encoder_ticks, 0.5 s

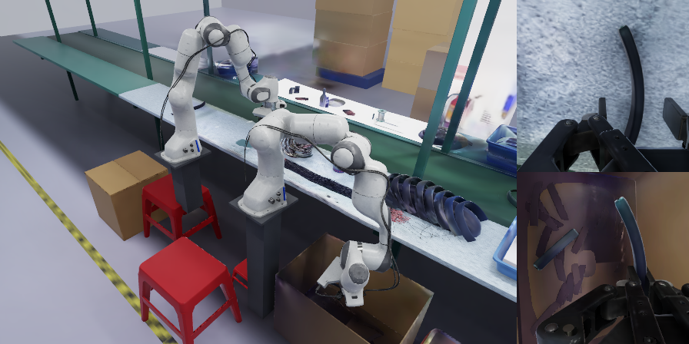R joints -74 77 -14 -100 69 137 -59, 41 -708 432, 39 29 -87, 92 -4 40, 8. L joints -43 18 14 -142 -13 159 -31, 423 91 764, 0 0 -100, -21 98 0, 57. Camera -917 -1127 1675, 60 59 -54, 70 -71 0
1204,2924,1884,908,2835,3610,1372,8,1563,2250,2204,435,1903,3860,1698,57

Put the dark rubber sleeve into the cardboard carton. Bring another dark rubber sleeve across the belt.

1175,2964,1909,951,2871,3629,1332,0,1563,2250,2204,434,1903,3860,1698,56
